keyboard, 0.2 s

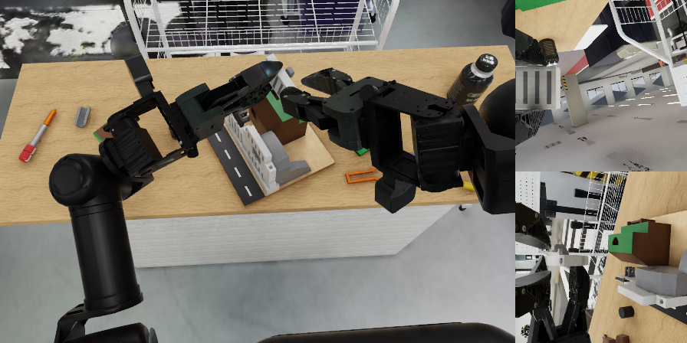R 61 466 381, -48 50 72, -83 0 -55, 30. L 28 496 428, 84 1 54, 15 -97 -21, 47. Camera 827, 0 89 45, 100 0 0

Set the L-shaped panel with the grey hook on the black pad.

R> a3 f4 w7 L> x45
